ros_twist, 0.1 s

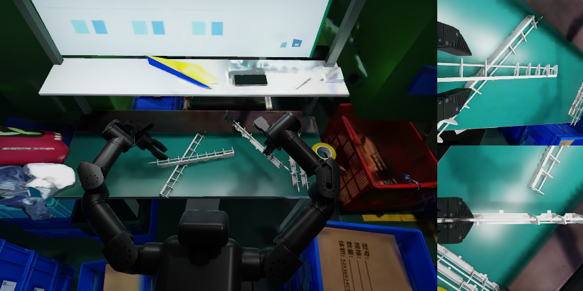R 558 -298 161, 23 0 -97, 65 -74 15, 5. L 559 239 102, -4 -62 -78, -93 -27 27, 58. Camera -148 -44 1255, 56 0 -83, 3 -100 2

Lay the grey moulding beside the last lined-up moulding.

right_twist: {linear: {x: -0.028, y: -0.123, z: -0.052}, angular: {x: 0.19, y: 0.07, z: -0.84}}
right_gripper: {position: 0.000}
left_twist: {linear: {x: -0.010, y: -0.002, z: -0.030}, angular: {x: 0.01, y: 0.02, z: -0.01}}
left_gripper: {position: 0.058}
